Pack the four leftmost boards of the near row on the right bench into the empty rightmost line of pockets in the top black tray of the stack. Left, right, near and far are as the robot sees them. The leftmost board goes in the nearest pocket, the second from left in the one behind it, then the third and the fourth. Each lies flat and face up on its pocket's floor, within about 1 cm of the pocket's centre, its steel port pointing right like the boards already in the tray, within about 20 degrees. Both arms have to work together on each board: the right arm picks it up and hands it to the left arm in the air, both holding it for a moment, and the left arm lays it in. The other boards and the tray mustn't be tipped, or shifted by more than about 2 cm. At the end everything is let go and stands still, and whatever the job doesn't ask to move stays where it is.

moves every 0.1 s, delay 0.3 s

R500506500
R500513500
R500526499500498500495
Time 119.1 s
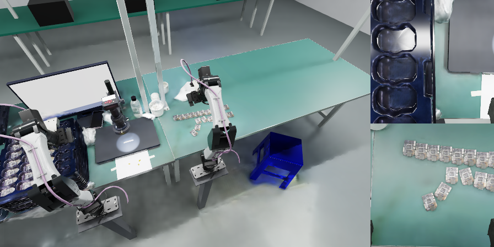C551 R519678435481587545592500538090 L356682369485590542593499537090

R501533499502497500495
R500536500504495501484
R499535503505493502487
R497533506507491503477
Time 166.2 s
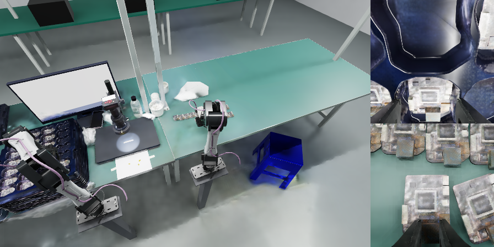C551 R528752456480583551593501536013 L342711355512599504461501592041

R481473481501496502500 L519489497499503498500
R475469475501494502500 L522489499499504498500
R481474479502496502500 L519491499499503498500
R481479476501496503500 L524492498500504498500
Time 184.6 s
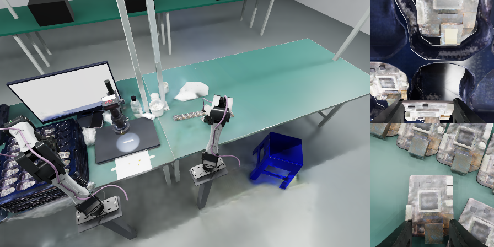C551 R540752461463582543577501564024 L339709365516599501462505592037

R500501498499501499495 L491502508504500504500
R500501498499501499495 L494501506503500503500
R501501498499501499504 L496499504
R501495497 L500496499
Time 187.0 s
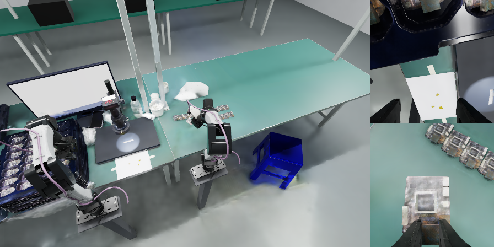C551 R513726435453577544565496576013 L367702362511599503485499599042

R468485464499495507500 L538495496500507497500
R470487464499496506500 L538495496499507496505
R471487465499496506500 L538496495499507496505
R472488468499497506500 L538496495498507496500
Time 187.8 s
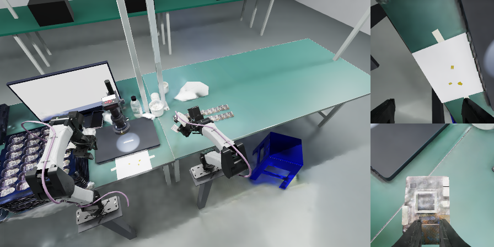C551 R491718414438570537550498587013 L389702363512599500509499600050

R472484477502500508500 L536498501498505497505
R471485477502501508500 L535498504499505497500
R471484478502501508500 L535496508501505496500
R469484479503501509500 L535495510502504496500
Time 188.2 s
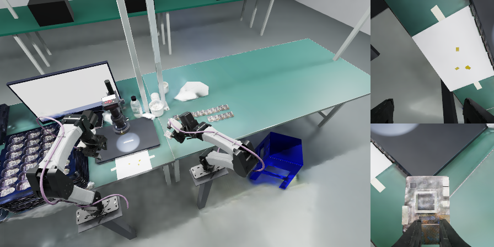C551 R480717402434568530541499591013 L402703363513599495520502598054

R469483480503502509500 L536495510502504496500
R467483480502502509500 L535496511501504496500
R467481480502502510500 L535496511501504496500
R465478482502503511500 L535497513501503497500
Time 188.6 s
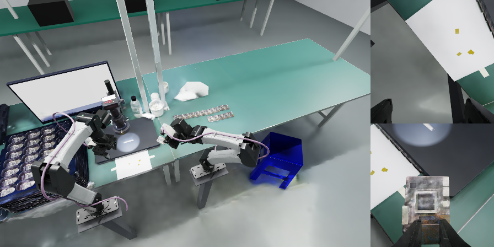C551 R472716392430566527535498594013 L411704364513599494528503596054

R462473481502502513500 L535497513501502497500
R459469483501503514500 L533498514501500497500
R460467485500504514500 L529498514501498497500
R466468489500505512500 L523498511500497497500
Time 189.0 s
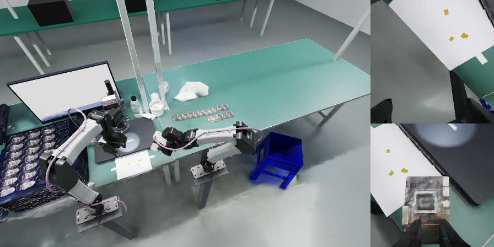C551 R463720383431568525531496595013 L422705368513599493535503594054

R471470491499505512500 L520499511500498497500
R474472493499504511500 L518500510500498497500
R477475494499504510500 L517500509501498497500
R481475495499503509500 L514499507501499497500
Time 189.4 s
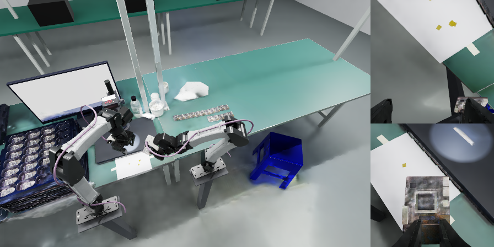C551 R453718377429565526531496595013 L430707372512599493535502594054

R482475496499502509500 L512499505501499497500
R483475496499502509500 L510500505500499497500
R483476496499502509500 L509501504500499497500
R485477496499501508500 L508501503500499497500
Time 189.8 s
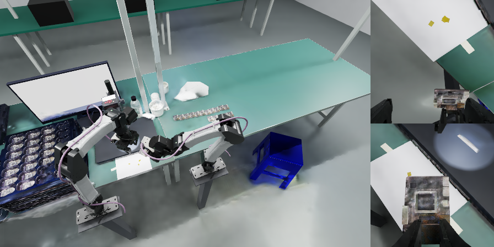C551 R449718375428564528533496594013 L433709374513599493535502594054

R488476497498501508500 L508502502500499497500
R490476498498501508500 L507504500
R491477498498501508500 L506504498
R491478498499501508500 L505503497
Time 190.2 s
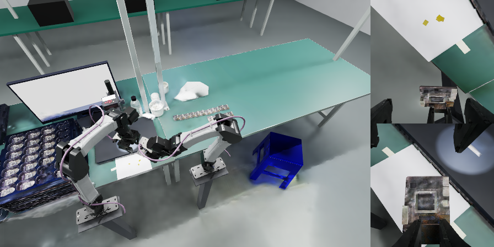C551 R447718375428564528533496594013 L435710376513599494534501594054

R491478498499501508500 L504501496
R493480498499501507500 L504500496
R495485499499501505500 L503500496498500498500
R498491500499500503500 L503500496497500498500
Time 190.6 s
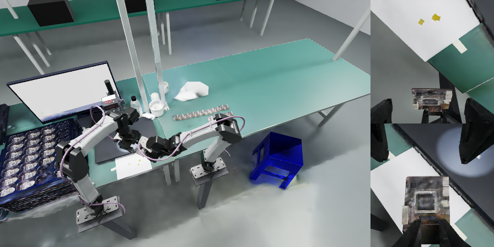C551 R446716375427563528534497594013 L435711377514599496534499594054

R500495500 L503500496
L502500496
L501500497
L500499497
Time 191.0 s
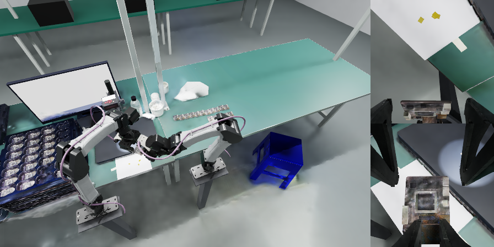C551 R444712374424559528534499594013 L436711377515599495534500594054

R501502500 L499499498
R500502500 L499499499
R500502500 L499499500
R500502499
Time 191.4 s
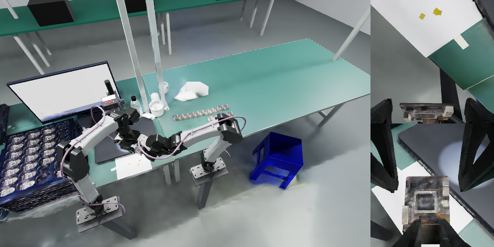C551 R444712374424559528534499594013 L437711376516599494534501594054

R500502499
R501502499
hold
hold
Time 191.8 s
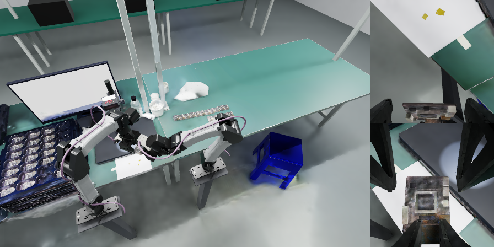C551 R444712374424559528534500594013 L436711376516599493534502594054

hold
hold
hold
hold
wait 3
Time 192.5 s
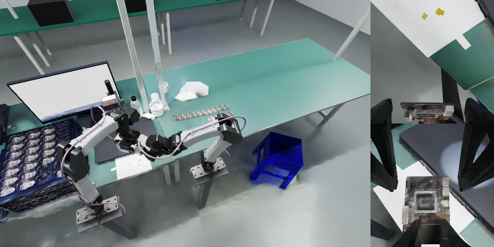C551 R444712374424559527534500594013 L436711376516599493534501594054

hold
L500500500501500500476
L500500500501500500476
L500500500501500500486
L500500500501500500495
L500500500501500500495
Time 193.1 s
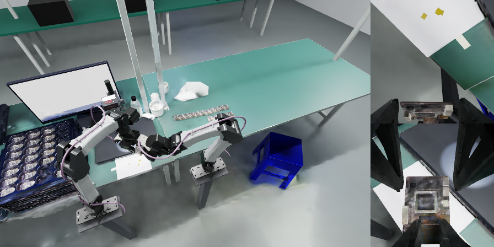C551 R444712374424559528534500594013 L436711376516599493534502594036

L500500500501500500495
L500500500500500500505
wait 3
R500501500500500500517
R500501500500500500517
R500501500500500500512
hold
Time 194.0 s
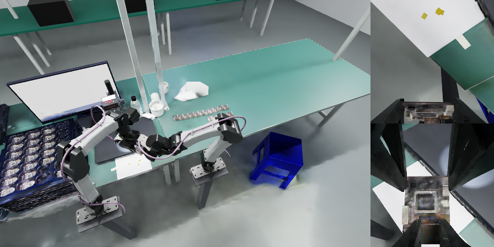C551 R444712374424559528534500594015 L436711376516599493534501594036

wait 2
R501499499
R503499499
R505498498 L495500496
R507497499 L491499492
R508496498 L479497484500499500500
R510496498 L469492480
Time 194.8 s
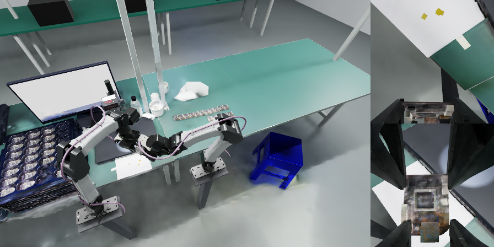C551 R445712374424559528534500594029 L436711376516599493534501594036

R513497498500502499500 L461488480502496500500
R515497499 L458488481501495500500
R517497501500503499500 L457491481500494501500
R518497503501504499500 L456494481498494501500
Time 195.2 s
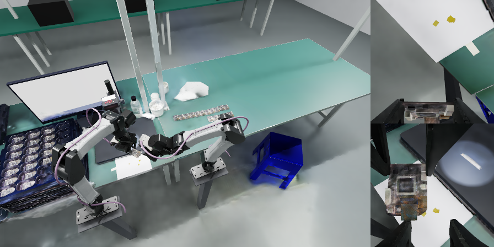C551 R447710373423558527533500594029 L429711371516599494531501595036

R518498504501505498500 L456494482498493502500
R518499504501505498500 L456493484498493502500
R518499505500505498500 L456494485498493502500
R519500505500505498500 L455494485497493502500
